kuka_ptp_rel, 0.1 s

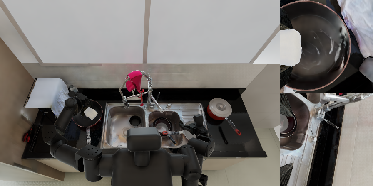R joints 19 -9 -28 -154 17 71 58, 379 -345 418, 79 20 -57, 26 -96 3, 95. L joints -54 61 -55 -77 153 21 79, 498 426 309, 9 7 -99, 83 -56 3, 64. Camera -161 25 1569, 56 -2 -83, -2 -100 2

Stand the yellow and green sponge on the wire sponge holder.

L: PTP_REL {A1 -0.11, A2 -0.26, A3 -0.05, A4 0.50, A5 -0.05, A6 0.20, A7 0.01}
L: GRIP(61.2)
